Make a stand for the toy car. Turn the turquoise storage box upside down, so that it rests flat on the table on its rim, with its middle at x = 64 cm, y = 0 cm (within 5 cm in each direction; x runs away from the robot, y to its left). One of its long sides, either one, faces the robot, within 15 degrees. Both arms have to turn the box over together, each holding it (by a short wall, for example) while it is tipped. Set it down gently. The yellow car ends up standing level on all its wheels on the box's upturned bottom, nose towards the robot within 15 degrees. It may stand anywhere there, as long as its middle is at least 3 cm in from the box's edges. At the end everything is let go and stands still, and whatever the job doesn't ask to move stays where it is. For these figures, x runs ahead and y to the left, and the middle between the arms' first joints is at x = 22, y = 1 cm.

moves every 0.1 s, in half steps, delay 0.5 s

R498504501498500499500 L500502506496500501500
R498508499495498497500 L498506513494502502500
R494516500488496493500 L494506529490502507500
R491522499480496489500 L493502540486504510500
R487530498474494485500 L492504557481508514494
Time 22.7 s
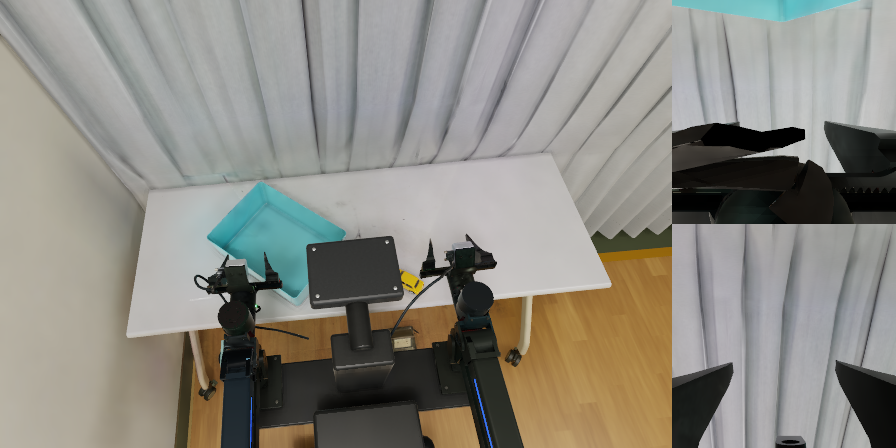C560 R565718364491504600401507491084 L443720355492508599400497492084

R485540498469492482500 L489508568476510516494
R491528499479494487500 L494502548485508513500
R491526499479494487500 L494504548485508511495
R487530498476492484500 L491514559478510511500
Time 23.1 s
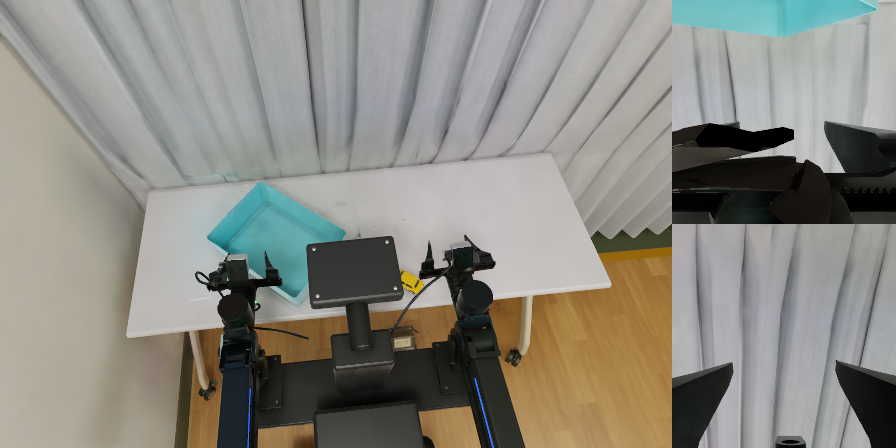C560 R563720364489511599401510488084 L442724359493519598400495494084

R489526499479492487500 L492512550482508510500
R491528499479492487500 L492514550480510510500
R487530498474490485500 L490520562474512510500
R487524498479490487500 L492518549480512508500
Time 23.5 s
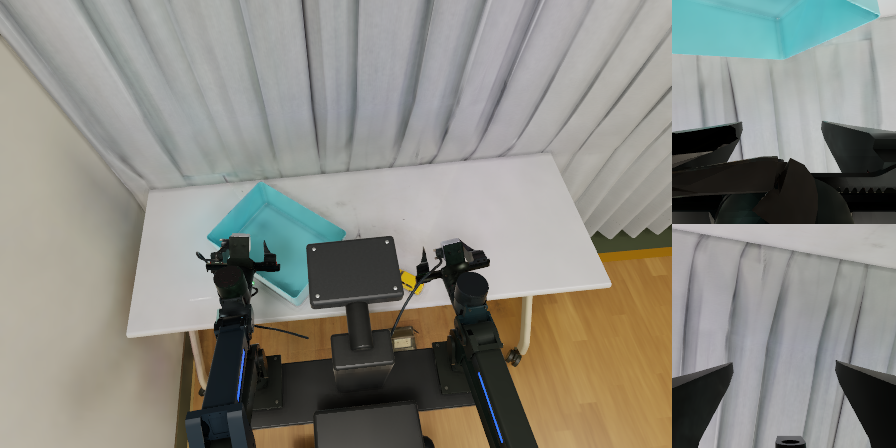C560 R561726364487526596403516482084 L441727368495531595401488499078

R489526497479490487500 L493522546477512507493
R487532498476488484500 L492526557473514506493
R487524500481490487500 L493520546478512505500
R487524500479490487500 L493526544476512505500
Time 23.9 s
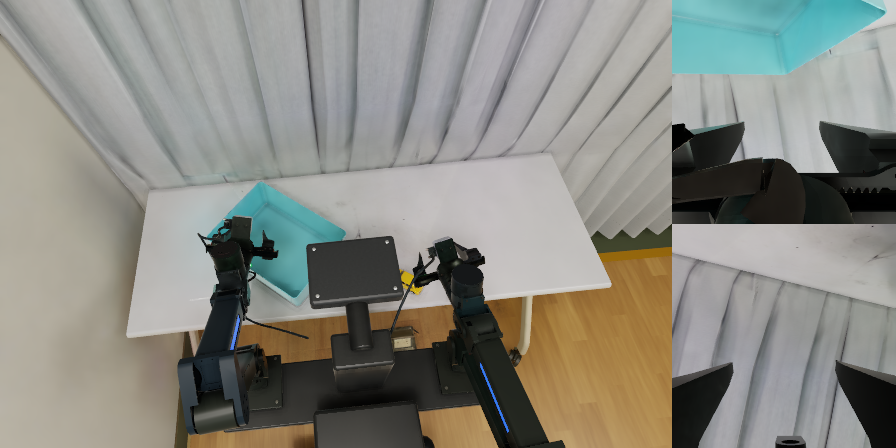C560 R559732363485542590406521475084 L439730379498545589402483506075

R487530500474488485500 L492528557472514504500
R489526499479490487500 L493524544478512503500
R489526497479488487500 L494528542475514501493
R487530498477486486500 L492530555471516502493
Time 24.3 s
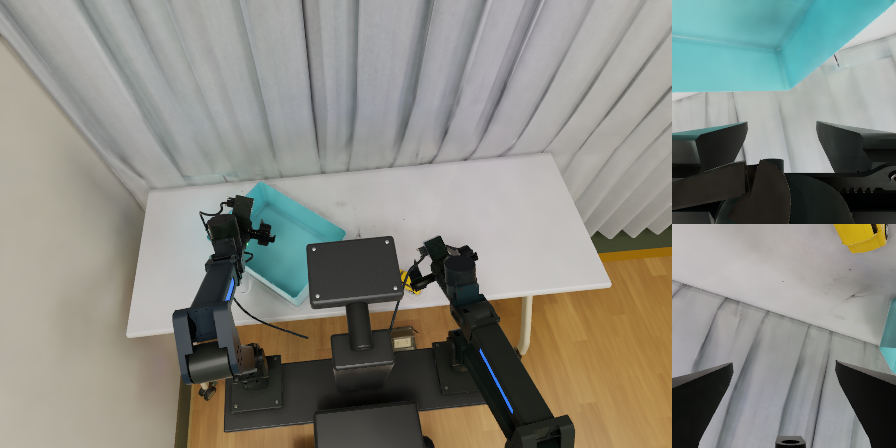C560 R557738362484556581410524465084 L437734389502558582403480516068

R489524499482488489500 L494526544477514501500
R489526499479486487500 L495530539477514499500
R485532498474484485500 L493532552472518498500
R487526498480486489500 L494526542479514498500
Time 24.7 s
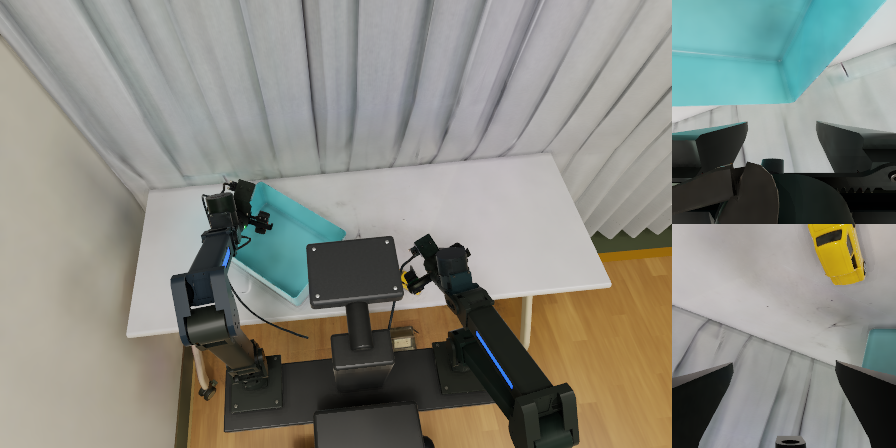C560 R555744362483569571414526455084 L436738398505569572405481526067

R488528495478486490500 L495532537476514497492
R484532496473484487500 L494534550471518494492
R486526496478486490500 L495530539477514494500
R486528494478484490500 L499538523473516494500
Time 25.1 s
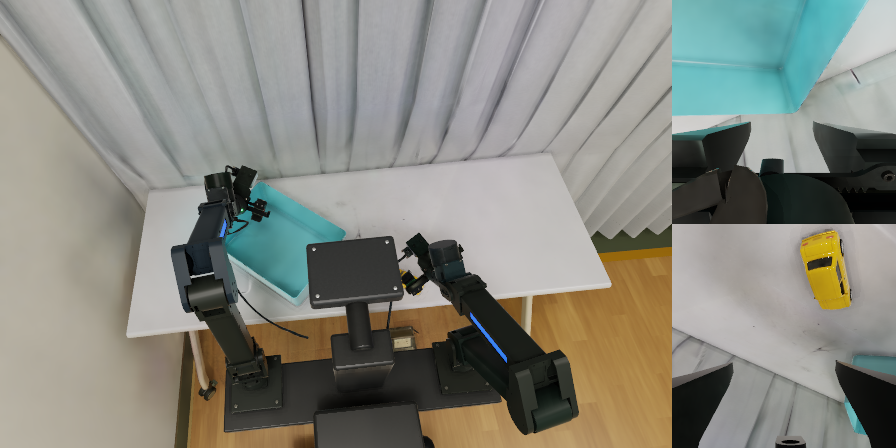C560 R553749362485579559421526445084 L434742409510579561408484536062

R484536495473482487500 L498542534470518492500
R488528495479486492500 L500538521477514492500
R488528493476484491500 L502540501479512492494
R486536494471482488500 L502534508481512491494
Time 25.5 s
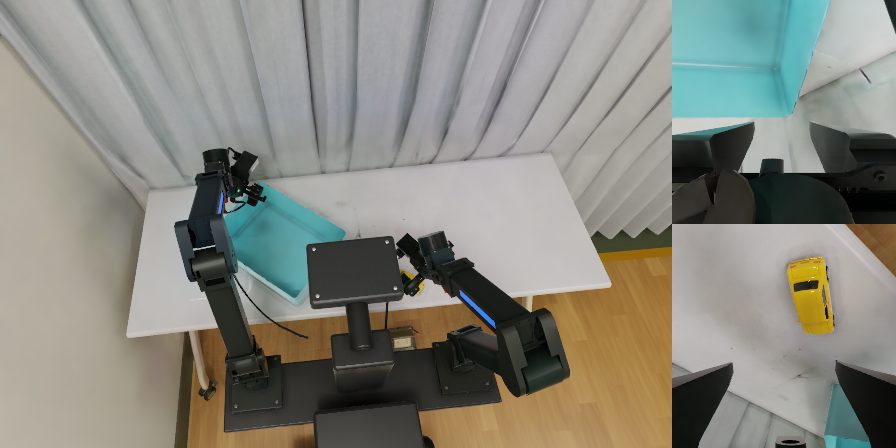C560 R551755361487589545428523434084 L432746420515586549411490545054

R489528493479486492500 L502530506485510492500
R493526490479488494500 L503530491485506492500
R491528492479486492500 L504518493492504494500
R491530492477486492500 L505518494494504494500
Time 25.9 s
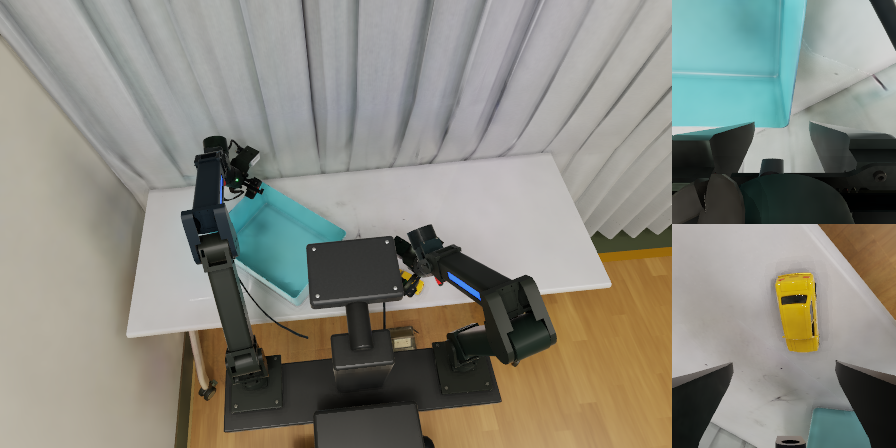C560 R549760361490595531436518425084 L431751426520591536415498553053

R495520491484490495500 L503518495494504495500
R497516490486492496500 L503514495494502495500
R497516490486494496500 L503512495496502495500
R497518490486494496500 L503510495
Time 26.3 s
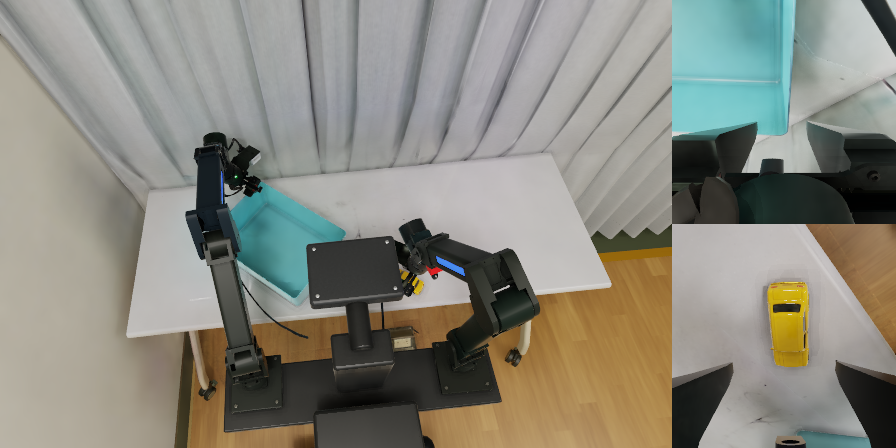C560 R548765361494598518444512418084 L431755427524593528418504557048

R497518490486494496500 L503512495
R500516492487494498500 L503512495
R500516492487494498500 L503508495
R499512490489496499500 L501504498
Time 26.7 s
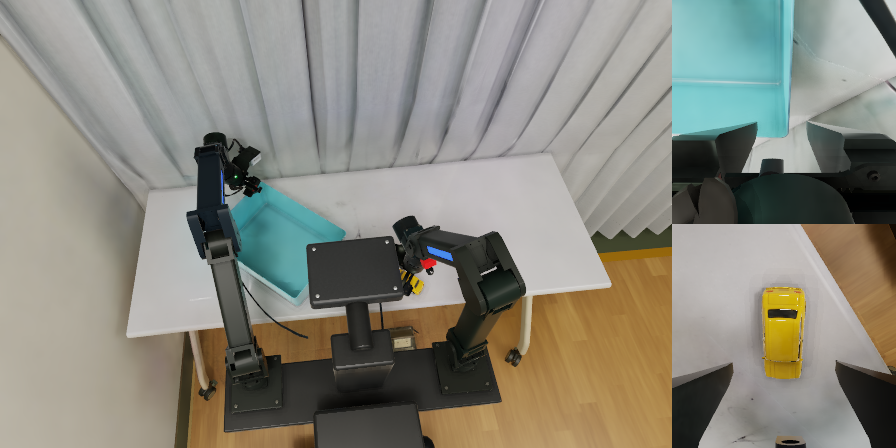C560 R547769360497600509449506414084 L431756428525593527418505558048

R499506490494498500500
R499502490
R500502492
R500502492
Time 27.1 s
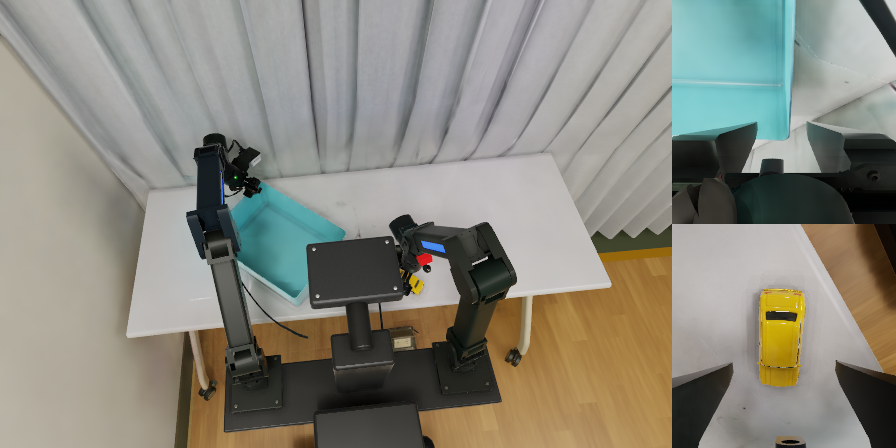C560 R546772361500600503453503412084 L431757427526593526419507558048

R500504492
R500502492
R500502494
R501502496
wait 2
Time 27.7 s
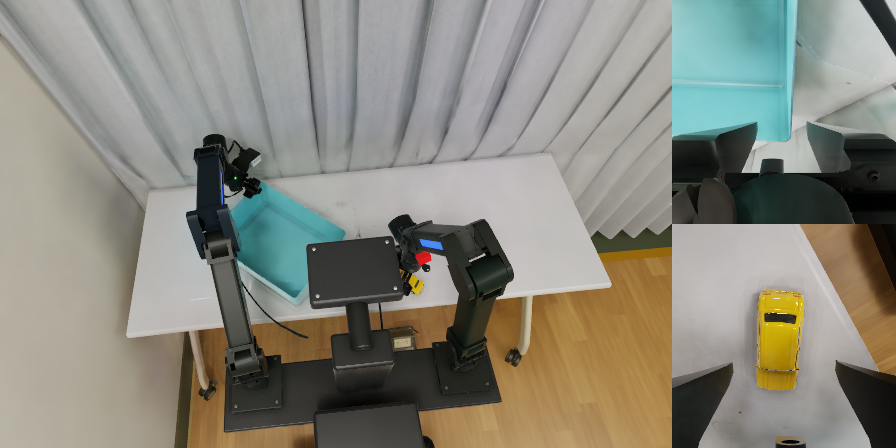C560 R546772360500600501454501411084 L431757427527593525419508558048

hold
hold
R500506500 L500506500
R500512500 L500512500498500501500
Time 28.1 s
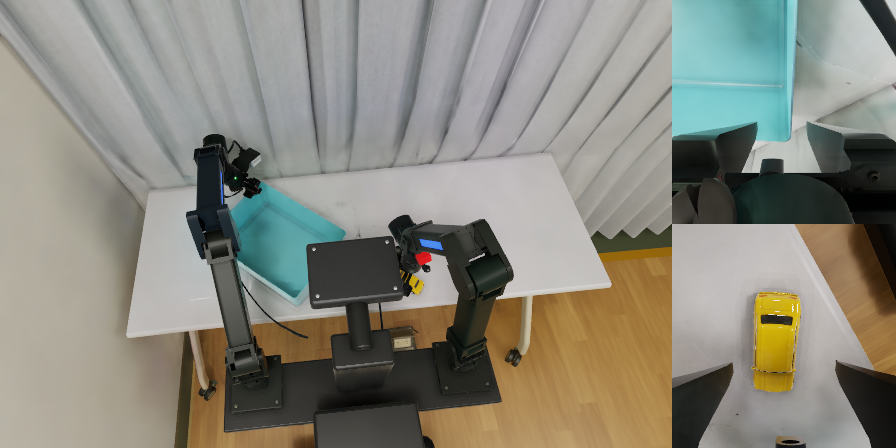C560 R546773359500600500454500411084 L431757427527593525419508558048

R499526502 L500526500496500499500
R497538505 L500538500
R497544505 L501544498494500500500
R498544507 L500544500
R496532507502500501460 L500534500496500499460
R496520507502500501460 L499522502498500501460
R498508507502500501460 L501510502498500501465
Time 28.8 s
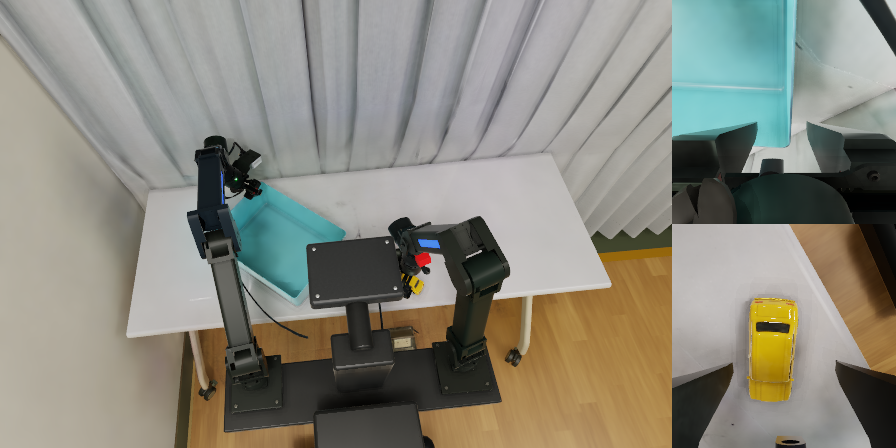C560 R547777358501600498454499411084 L431761427527593523419509558048

R498504499501502502460 L501502502500500500485
R498502494498502501460
R498502494498500501460
R498502494498502501460 L503500497
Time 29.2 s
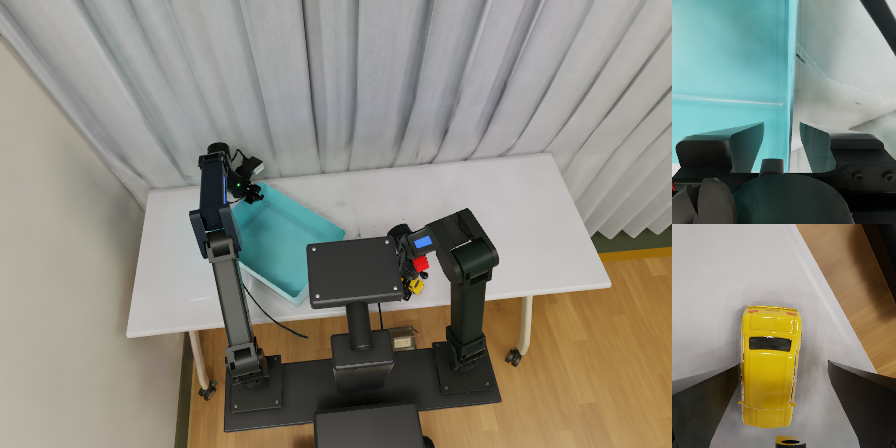C560 R547783359501600499454499411062 L431767426528594521419511558025

R498502494 L503500497
R499494498
R501488502
R504480505
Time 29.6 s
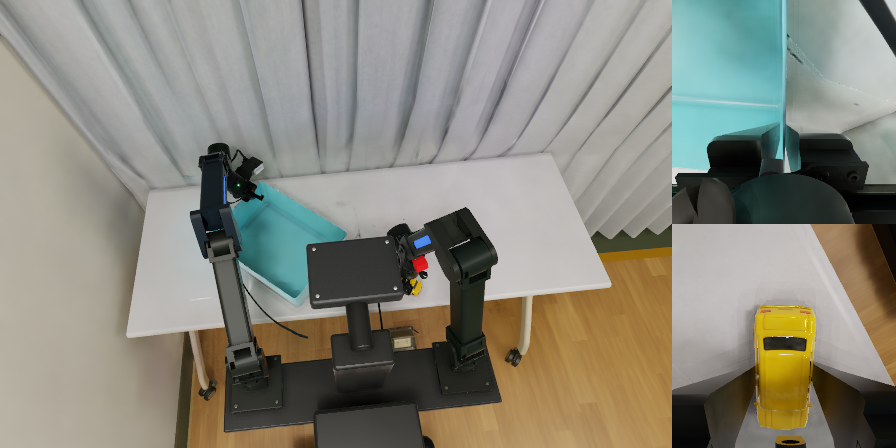C560 R547784360500600501454501411043 L431768427528594521419511558002

R504476511
R506474519
R505478517
R505480515
R505482517
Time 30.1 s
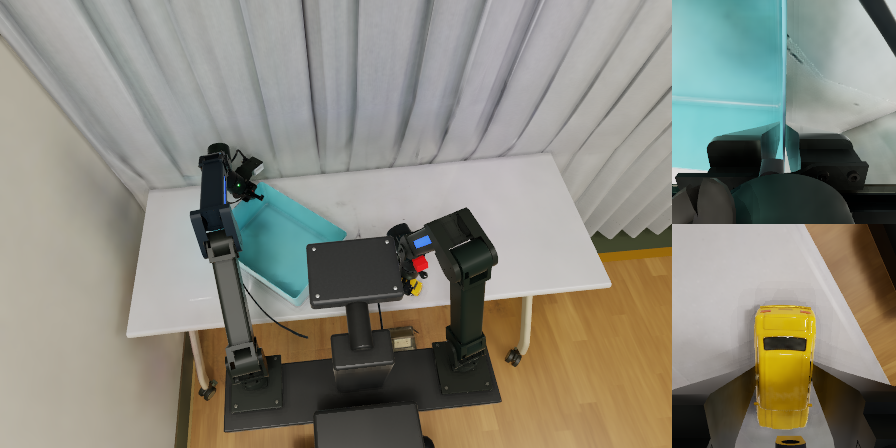C560 R547783359500600498454498411043 L431768427528594521419511558002

R505480517
R505482517
R502488514
R502492512
